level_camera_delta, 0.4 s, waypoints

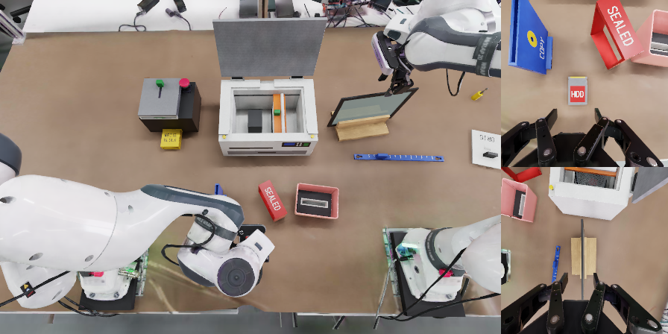R 414 694 506, 1 100 -3, -14 3 99, 55. L -32 862 0, 1 99 13, 100 -1 0, 76. Camera 938, -2 95 32, 100 2 0

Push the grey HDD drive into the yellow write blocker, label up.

R500500500500500500501 L496502502501500502499
